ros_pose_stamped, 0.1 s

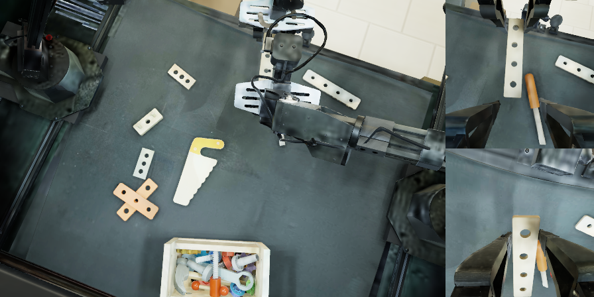R -232 -15 89, 2 -2 -100, -25 97 -2, 29. L -103 27 126, -49 -13 -86, -26 97 1, 49. Camera 153 18 779, -17 -7 -98, -35 94 0
right_pose: {position: {x: -0.2323, y: -0.0154, z: 0.0894}, orientation: {x: -0.128, y: 0.992, z: -0.009, w: 0.010}}
right_gripper: {position: 0.0287}
left_pose: {position: {x: -0.1025, y: 0.0271, z: 0.1255}, orientation: {x: 0.128, y: -0.957, z: 0.032, w: 0.258}}
left_gripper: {position: 0.0492}

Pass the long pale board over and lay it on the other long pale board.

right_pose: {position: {x: -0.2237, y: -0.0073, z: 0.0984}, orientation: {x: -0.132, y: 0.991, z: -0.004, w: 0.006}}
right_gripper: {position: 0.0153}
left_gripper: {position: 0.0503}
